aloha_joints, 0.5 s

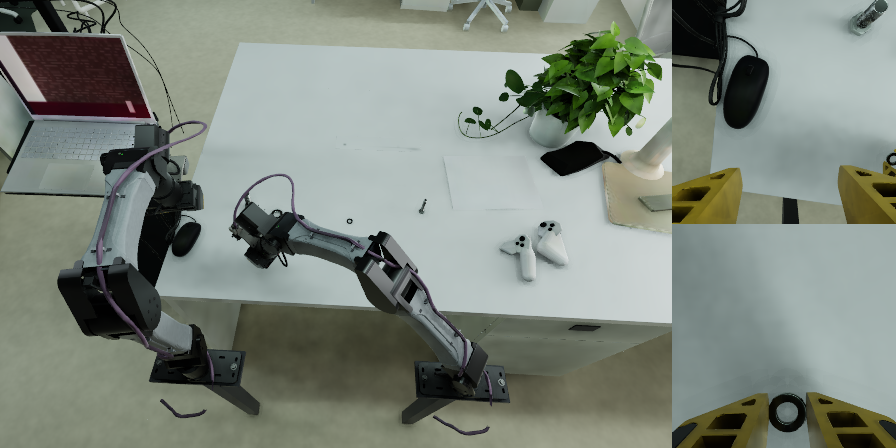R joints 61 140 120 -41 0 1, 285 204 56, 24 41 -88, 87 -49 0, 18. L joints 9 85 84 -71 0 0, 314 363 224, 32 6 -94, 17 -99 0, 50. Camera -186 -18 935, 55 2 -83, 5 -100 1
[0.163, 1.479, 1.472, -1.232, -0.004, -0.004, 0.53, 1.070, 2.447, 2.088, -0.713, 0.005, 0.011, 0.20]

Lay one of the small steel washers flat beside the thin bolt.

[0.163, 1.479, 1.472, -1.232, -0.004, -0.004, 0.54, 1.070, 2.463, 2.102, -0.708, 0.005, 0.008, 0.14]
